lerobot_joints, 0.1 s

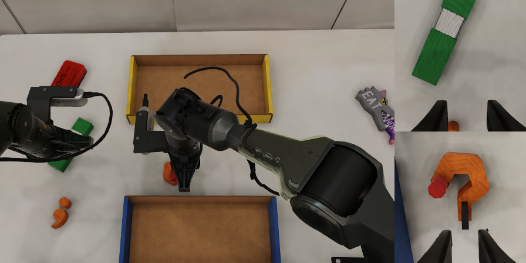R joints 53 123 -92 -3 63 -35, 262 28 82, -1 -1 -100, 100 -1 -1, 18. L joints -8 85 -47 1 47 -7, 270 271 128, 18 0 -98, -1 -100 0, 29. Camera -9 -11 857, 40 2 -92, 0 -100 -2
{"right_j1.pos": 53.2, "right_j2.pos": 123.2, "right_j3.pos": -92.3, "right_j4.pos": -3.1, "right_j5.pos": 62.8, "right_j6.pos": -35.5, "right_grip.pos": 18, "left_j1.pos": -8.1, "left_j2.pos": 85.0, "left_j3.pos": -47.2, "left_j4.pos": 1.0, "left_j5.pos": 47.0, "left_j6.pos": -7.0, "left_grip.pos": 29}

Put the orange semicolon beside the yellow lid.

{"right_j1.pos": 53.0, "right_j2.pos": 122.9, "right_j3.pos": -92.4, "right_j4.pos": -2.8, "right_j5.pos": 63.1, "right_j6.pos": -35.9, "right_grip.pos": 19, "left_j1.pos": -8.1, "left_j2.pos": 85.0, "left_j3.pos": -47.2, "left_j4.pos": 1.0, "left_j5.pos": 47.0, "left_j6.pos": -7.0, "left_grip.pos": 30}
